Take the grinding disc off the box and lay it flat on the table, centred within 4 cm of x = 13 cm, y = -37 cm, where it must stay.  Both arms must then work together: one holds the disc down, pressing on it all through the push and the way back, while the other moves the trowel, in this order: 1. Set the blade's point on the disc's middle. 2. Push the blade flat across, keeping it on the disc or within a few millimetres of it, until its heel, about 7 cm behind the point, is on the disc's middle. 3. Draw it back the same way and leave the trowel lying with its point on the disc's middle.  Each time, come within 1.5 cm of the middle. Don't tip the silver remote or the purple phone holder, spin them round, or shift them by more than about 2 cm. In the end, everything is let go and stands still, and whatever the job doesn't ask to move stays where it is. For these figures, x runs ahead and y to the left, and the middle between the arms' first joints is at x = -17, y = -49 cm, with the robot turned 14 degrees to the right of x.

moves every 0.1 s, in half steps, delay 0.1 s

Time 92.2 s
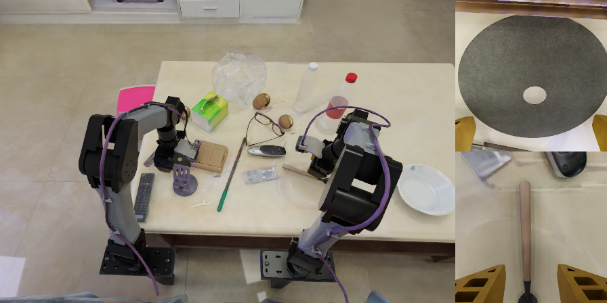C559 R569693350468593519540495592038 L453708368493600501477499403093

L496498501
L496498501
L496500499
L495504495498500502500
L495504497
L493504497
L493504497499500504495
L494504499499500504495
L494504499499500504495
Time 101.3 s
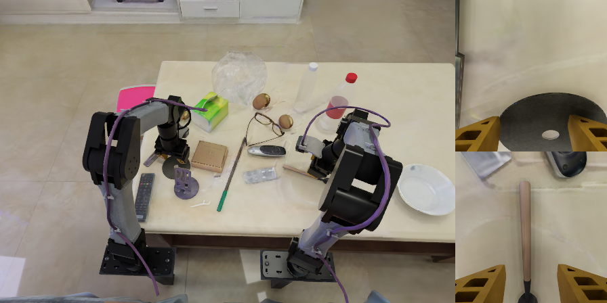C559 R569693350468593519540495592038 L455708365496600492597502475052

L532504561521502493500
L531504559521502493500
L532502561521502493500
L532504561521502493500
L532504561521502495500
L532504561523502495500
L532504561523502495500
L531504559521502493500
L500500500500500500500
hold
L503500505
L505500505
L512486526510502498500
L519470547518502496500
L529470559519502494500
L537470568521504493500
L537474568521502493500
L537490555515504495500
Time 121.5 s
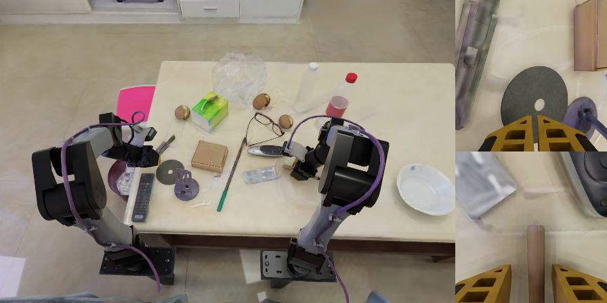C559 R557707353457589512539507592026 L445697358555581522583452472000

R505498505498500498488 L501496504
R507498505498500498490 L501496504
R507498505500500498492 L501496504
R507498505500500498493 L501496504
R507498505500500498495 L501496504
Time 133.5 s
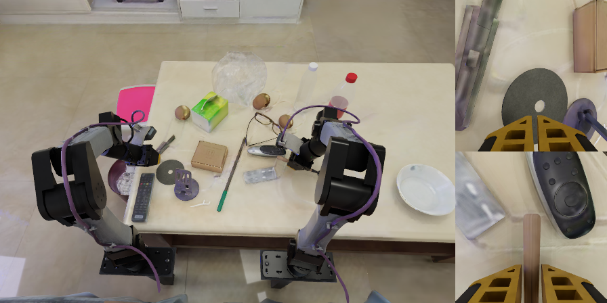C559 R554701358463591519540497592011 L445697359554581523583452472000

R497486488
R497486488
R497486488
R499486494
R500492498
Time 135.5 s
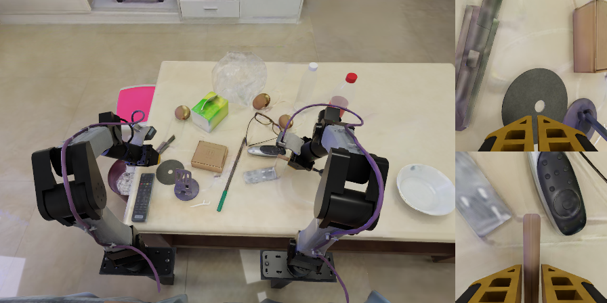C559 R554692357465589528540487591011 L445697359554581523583452472000

R470428511515522501490
R452442513502534508490
R447450518494546511490
R448450524492554512490
R450440534494560510490
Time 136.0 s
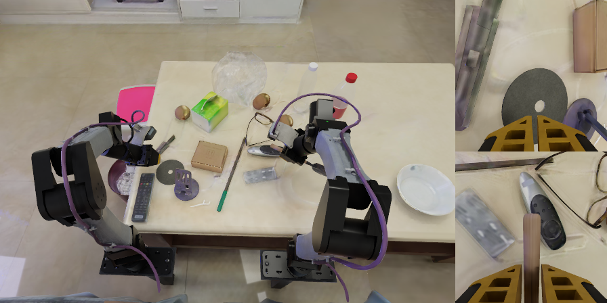C559 R545682357466587536550484585011 L445697359554581523583452472000

R452430541500564510490
R453426545504566509490
R448434544504566509490
R443438547504566509490
R464452543506554507490
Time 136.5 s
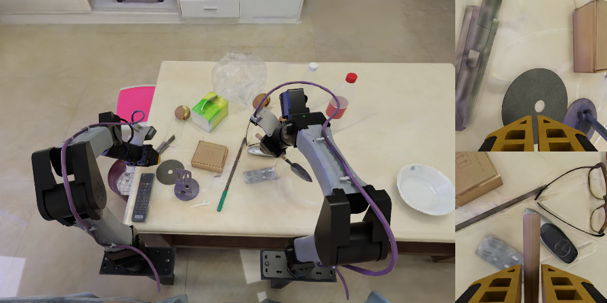C559 R531673360472587541572491569011 L445697359554581523583452472000

R460462544506554507490
R453474547504556507490
R451476548504548507490
R442476552506550509490 L500504500
R442474554508554510490 L500508498498500498500
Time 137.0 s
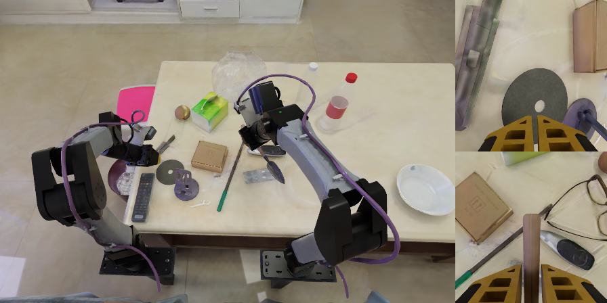C559 R517667362478586546587496549011 L445697359554581523583452472000

R448476552510550508490 L500510498
R440474552511550512490 L500518498493500497500
R439474557513554513490 L502528498489502498500
R444474553513548513490 L502530498487502497500
R438476553514550517490 L502538498485502497500
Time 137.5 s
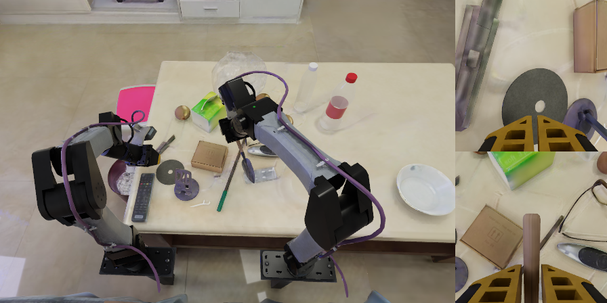C559 R503664366483584551596501529011 L444698359555581522583451473000

R436474553515552521490 L502540498485500495500
R440474552516546519490 L502538498487500497500
R431476550515546521490 L502534498487500497500
R428478553514546526490 L500530498489500498500
R437480551513540522490 L500526500491500498500
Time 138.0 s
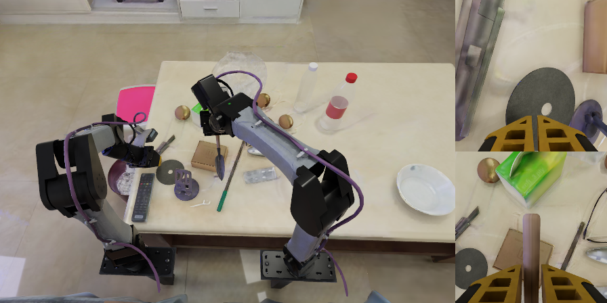C559 R491661370485581556599512509011 L444701359556581518582449475000

R435490547510532525490 L500522498491500498500
R429494548506528525490 L502520498491500498500
R415496550504524528490 L502518498493500497500
R402500548503522530490 L501520496491500498500
R401506542501520531490 L501520496491500498500
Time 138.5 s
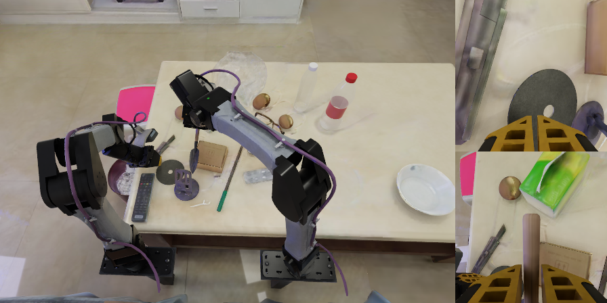C559 R479661374482580558597524497011 L444702359556581518582449475000

R398506541501518531490 L501520496491500498500
R407518541499518525490 L501520496491500498500
R417530541500516520490 L501520494491500498500
R444556543498516509490 L503516493493500497500
R465578545496514499490 L501508496
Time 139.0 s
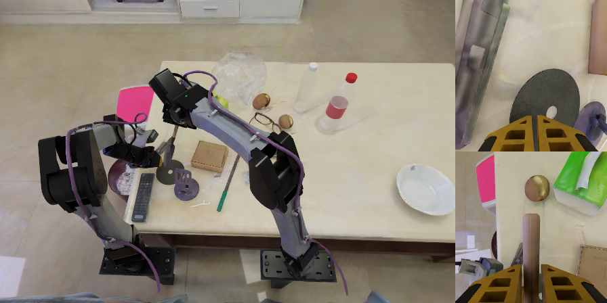C559 R464664379477579557593535490011 L444703359556581516582448476000

R475564542500512498490 L501504496
R485568542501512494490 L501504496
R490568547502512491490 L503504495
R492560547505510493490 L501504496
R494570548506512489490 L501504496
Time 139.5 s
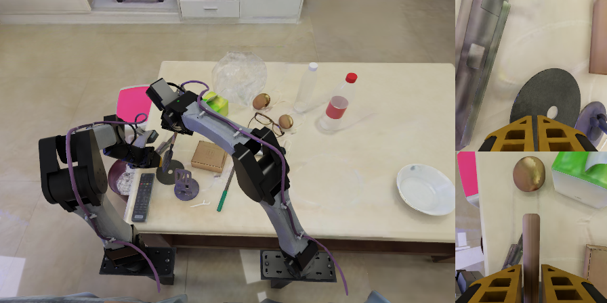C559 R461679381482584551595529485011 L444704359556581516582448476000

R499570551506512489490 L503504495
R499554551508512490490 L503504495
R501552553510512490490 L503504495
R503542553512512491490 L501504496
R503538551512510491490 L501504496
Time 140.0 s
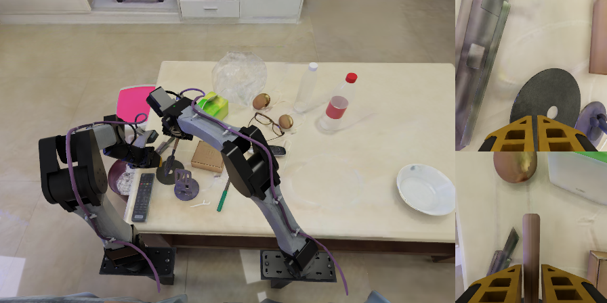C559 R461688383488587548596523484011 L444704359556581516582448476000

R503538551512510491490 L501504496
R503536549512510491490 L501504496
R503532549512508491490 L501504496
R504530546512508491490 L503504495
R504530544512508491490 L501504496
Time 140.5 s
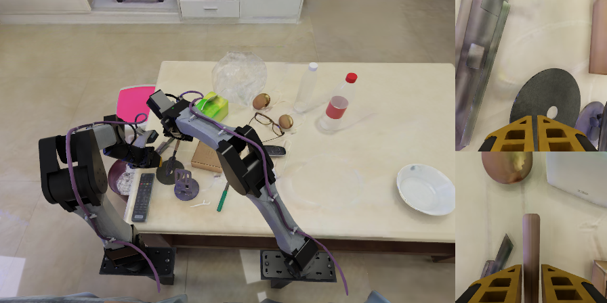C559 R461694386491587548596520482011 L445704359556581516582448476000

R506530544512508491490 L502504498
R505532542512508491490 L502504498
R505528540513508493490 L502504498
R505522540513508493490
R503518540513508495490
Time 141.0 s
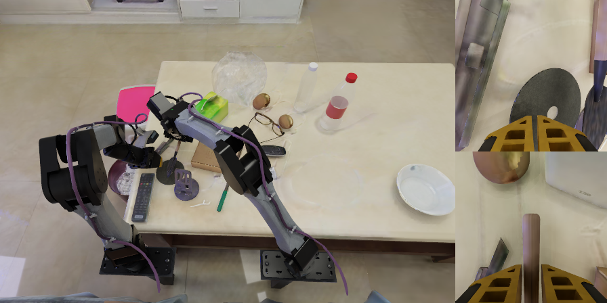C559 R461696386493588548597517482011 L445704359557581515582447477000

R502516538513508495490
R504516538513508495490
R504516538513508495490
R504516538511508495490
R502516536511506495490
R502516536511506495490
R503518534511506495490
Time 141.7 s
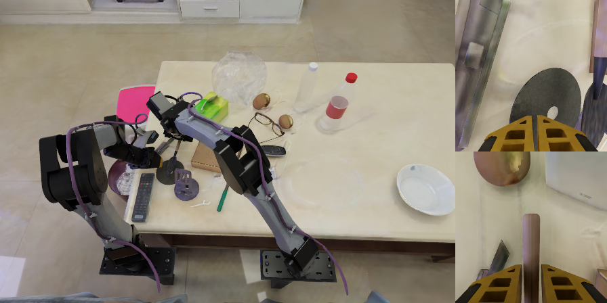C559 R461696387493587548597517482011 L445704359557581515582447477000

R503518534511508495490
R503518534511508495490
R503518534511508495490
R503518534511508495490
R499512533512506499504 L500504498498500500504
R496502528511504506500 L500508498
R493484522513502513500 L500514498494500499500
R490474519513500520500 L500516500494502499500
